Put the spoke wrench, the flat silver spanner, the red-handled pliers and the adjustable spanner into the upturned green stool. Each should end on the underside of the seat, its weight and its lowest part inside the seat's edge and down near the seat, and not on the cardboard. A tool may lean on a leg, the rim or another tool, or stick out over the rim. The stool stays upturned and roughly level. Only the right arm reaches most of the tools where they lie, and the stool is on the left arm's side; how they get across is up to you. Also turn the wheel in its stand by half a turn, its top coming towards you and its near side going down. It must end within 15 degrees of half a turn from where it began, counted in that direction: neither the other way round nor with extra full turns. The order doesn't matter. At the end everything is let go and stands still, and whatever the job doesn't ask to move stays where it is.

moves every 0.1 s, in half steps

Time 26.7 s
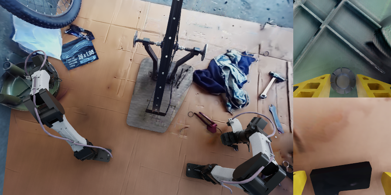C575 R615752258500600499598500520086 L349748342455589505512501599028

R493504495
R493504497
R493504497
R493504497 L498496500
R493504497 L498496500
R493504495
R493504495
R493504497
R493504497
R493504497
R493504497498500502460 L500496500500500502514
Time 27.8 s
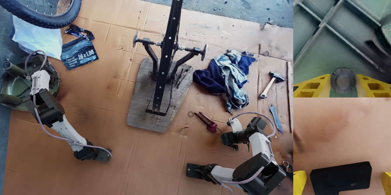C575 R615752258500600500598500520076 L350748343456589505513501599029

R493504495498500502460 L500496500500500502511
R493504495499500504460 L500468498500500500513
R493504495499500504460 L500440500
R493472495498498502460 L497394505502500502506
R491438496498498502460 L489350520509500506505
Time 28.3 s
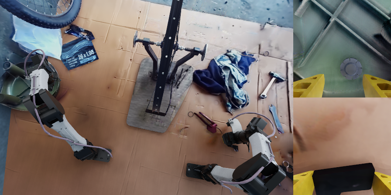C575 R612751256497600496598504520062 L351744340459591499513507599045

R469404508504490497490 L501330518514508510500
R466374539520482484490 L516326509516514509500
R434392561531468478490 L554364486514532508500
R401426561533462480490 L587404476511548504500
R370460548526460489490 L622448457504564501500
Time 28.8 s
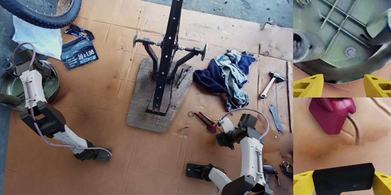C575 R595736259502600503591497542062 L357719335456589511526501597046

R355482528520462496490 L642478454500574498500
R354484522516464501490 L650492450498580498540
R353482521517466503490 L647492449500580498540
R355482506513468506490 L647492449500580498518
R354482490509468506490 L646494451500580498500
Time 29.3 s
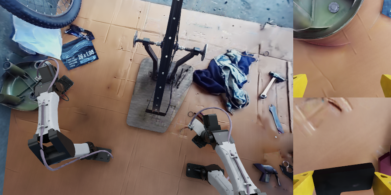C575 R566736260499600508571495570062 L382718322465589528564501577086

R356484469505470505490 L648500453502580498500
R360482454501470506490 L648504451502580498500
R362482448498470502490 L647508449502580498500
R362482446496470499490 L645510449502578498500
R349474462498468498490 L645516447500576498500
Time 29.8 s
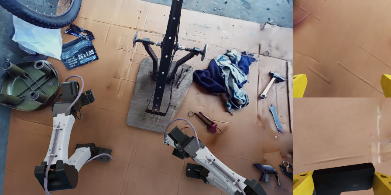C575 R536738245500600500540500592062 L413719308485589543595501531086

R337468475500468498490 L645518445500576498500
R339486485502480502490 L644522441498574498500
R347506485505490503490 L642524440498572498500
R389538492505500505490 L635524437497568496500
R419556502508504509490 L626524434497566496500
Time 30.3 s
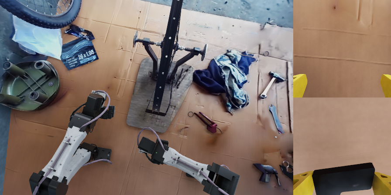C575 R510745239504600498524501597062 L440724296508589544598501481086

R455546508505506507490 L601516441499554496500
R479536506505506503490 L580512447500544498500
R492518501 L547506467500526498500
R490504502 L525502483500514498500
R487494504505502503490 L513500492500506498500
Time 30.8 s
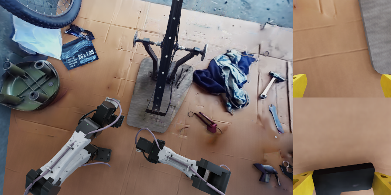C575 R508752240503600498527501596062 L450726289517589541592500461086

R487492504505500505490 L511500492
R487492504505500505490 L511500494
R487492504505500503490 L511500494
R487494504 L509500494
R489494506 L506500497
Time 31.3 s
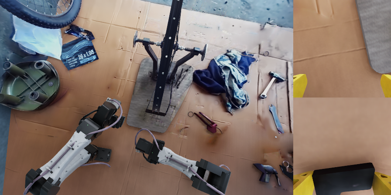C575 R507752239503600499526500596062 L451726288518589541591500459086

R491492506
R493492505
R493494505
R493494505
R493494505
R493494505
R495494505
R496496503
hold
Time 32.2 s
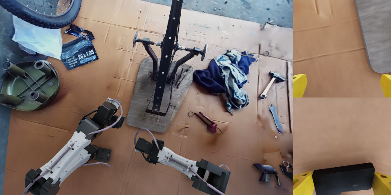C575 R506751240502600500527500596062 L452726288519589541591500459086

hold
hold
hold
R500498500500500500519 L509500503500506500500
R500498500500500500519 L518502507500510500500
R502464502500502502520 L528504507498516500500
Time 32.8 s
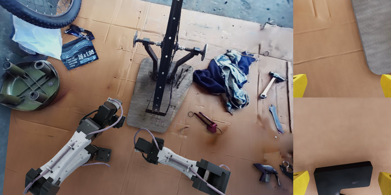C575 R506750240502600500527500596080 L453726289521589541590499456086

R506430501500502500505 L534506508498522500500
R536406518503510508507 L540502495498528500500
R562398538507516517505 L544498484500532500500
R610432555507526517468 L543496468502534500500
R645476557504526513467 L537498459502536500500
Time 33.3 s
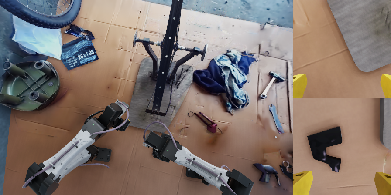C575 R517732248494600505540498592063 L460728285528589535580499440086

R669512547499524506484 L532500452500536500500
R670520540497520507500 L529504448500536500500
R661518538500518510500 L528508444500536502500
R656516533500514512500 L526510444498538502500
R653518523502512512500 L529508446498536502500
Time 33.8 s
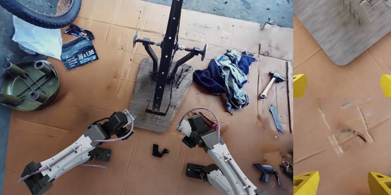C575 R554731261491599511566497575055 L467728275536589528562499422086

R652518517502508514500 L529508448498536502500
R648518508505506515500 L531508446498536502500
R645518504507506517500 L531510448500536502500
R641518507509504517500 L536510451500536500500
R641512515513506516500 L536512453498536502500
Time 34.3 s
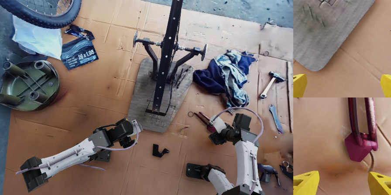C575 R589733264487598517582501558055 L474729264543588518540499408086

R645502527519508515500 L536514453499536504500
R645500528521510514500 L538512452499538504500
R647500528521512513500 L543508458498538502500
R648500530523514512500 L547504459500538500500
R650502530522518510500 L554498460500538498500
